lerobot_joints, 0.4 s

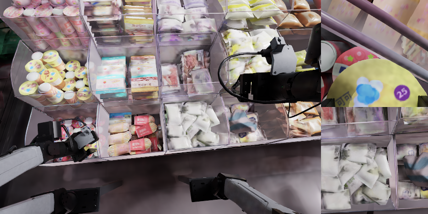R joints -14 76 98 -83 -7 -11, 274 -325 356, 49 1 -87, -2 -100 -2, 98. L joints 9 86 22 -15 26 66, 213 240 12, 24 -40 -88, -86 -51 0, 60. Camera 83 -38 705, 39 -7 -92, -8 -100 4
{"right_j1.pos": -13.5, "right_j2.pos": 75.9, "right_j3.pos": 97.7, "right_j4.pos": -83.1, "right_j5.pos": -6.8, "right_j6.pos": -10.6, "right_grip.pos": 100, "left_j1.pos": 9.1, "left_j2.pos": 86.1, "left_j3.pos": 21.7, "left_j4.pos": -14.9, "left_j5.pos": 25.6, "left_j6.pos": 66.1, "left_grip.pos": 62}

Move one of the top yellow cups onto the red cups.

{"right_j1.pos": -13.5, "right_j2.pos": 75.9, "right_j3.pos": 97.7, "right_j4.pos": -83.1, "right_j5.pos": -6.8, "right_j6.pos": -10.6, "right_grip.pos": 100, "left_j1.pos": 9.4, "left_j2.pos": 86.4, "left_j3.pos": 21.4, "left_j4.pos": -14.6, "left_j5.pos": 25.8, "left_j6.pos": 66.4, "left_grip.pos": 87}
